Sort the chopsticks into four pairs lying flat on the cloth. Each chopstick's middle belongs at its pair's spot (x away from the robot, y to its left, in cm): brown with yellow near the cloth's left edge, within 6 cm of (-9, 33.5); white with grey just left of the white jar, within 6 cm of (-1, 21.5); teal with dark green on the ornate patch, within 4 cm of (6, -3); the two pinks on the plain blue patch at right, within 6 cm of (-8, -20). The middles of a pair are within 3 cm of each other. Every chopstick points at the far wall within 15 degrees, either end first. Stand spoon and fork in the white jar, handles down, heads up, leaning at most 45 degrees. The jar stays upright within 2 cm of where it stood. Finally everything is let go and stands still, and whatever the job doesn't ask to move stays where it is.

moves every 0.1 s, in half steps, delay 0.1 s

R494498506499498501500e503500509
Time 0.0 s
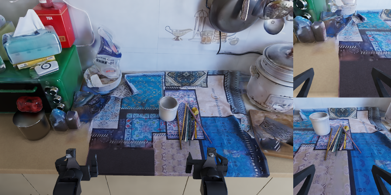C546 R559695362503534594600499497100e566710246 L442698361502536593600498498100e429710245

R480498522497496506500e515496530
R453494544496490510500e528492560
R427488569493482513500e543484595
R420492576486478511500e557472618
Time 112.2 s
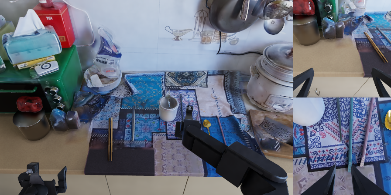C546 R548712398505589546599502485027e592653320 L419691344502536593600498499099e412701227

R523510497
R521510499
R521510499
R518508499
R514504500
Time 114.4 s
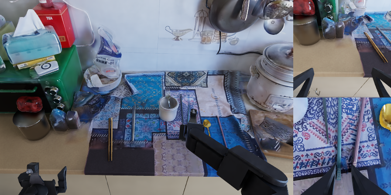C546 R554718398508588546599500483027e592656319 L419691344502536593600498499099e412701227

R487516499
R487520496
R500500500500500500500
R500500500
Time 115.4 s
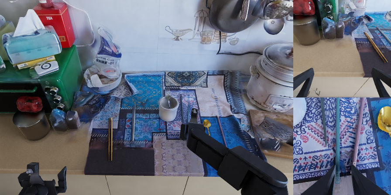C546 R555719400508587548598500482021e592656319 L419691344502536593600498499099e412701227

R493504499499498501485
R490504499
R490504499
R496504499
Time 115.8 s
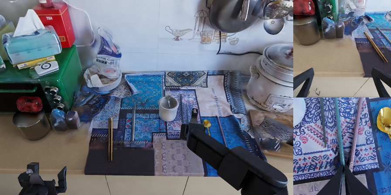C546 R555719400508587548598500483004e592656319 L419691344502536593600498499099e412701227

R497502497
R497504497
R499502499
R499502499
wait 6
R499502499500500500514
R499502499500500500511
R499502499500500500508
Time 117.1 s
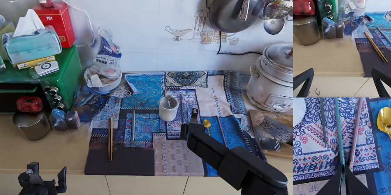C546 R555719400508588548598501483010e592656318 L419691344502536593600498499099e412701227

R500496503
R500492506
R500492506
R499492504
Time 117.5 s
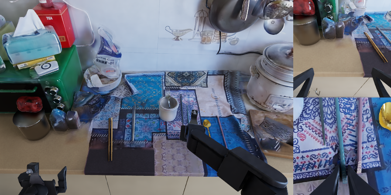C546 R555720399508588547598500483015e592657318 L419691344502536593600498499099e412701227

R499492504
R497494506
R497500503
R499506501
R499508501
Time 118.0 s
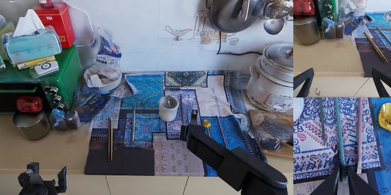C546 R555720399508588548598500483015e592657318 L419691344502536593600498499099e412701227

R499510501
R496514499
R496518499
R496522496
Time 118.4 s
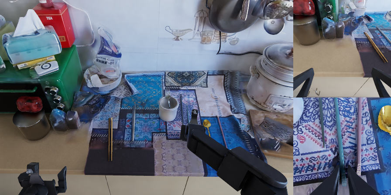C546 R556720400508587549599500483014e592657318 L419691344502536593600498499099e412701227

R500500500500500500500
R500500500
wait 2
R500504500
R500506500
R500506500500500500485
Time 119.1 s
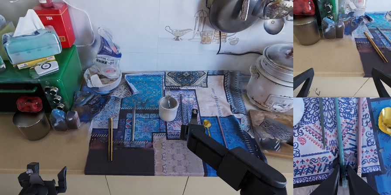C546 R556720401508587549599501483014e592657318 L419691344502536593600498499099e412701227

R500506497500500500485
R500508497500500500494
R499508496500500500494
R499508496497500500494
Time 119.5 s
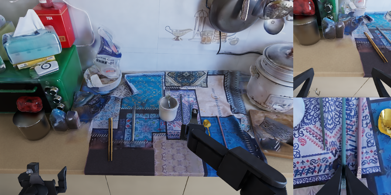C546 R556720401508586550599501483006e592657318 L419691344502536593600498499099e412701227

R499508496
R500506497
R500504497
R500506497
R499506499
R500506497
R500504497
R500504497
R500504497
R500504497
R501494501
R503484506
R504462524
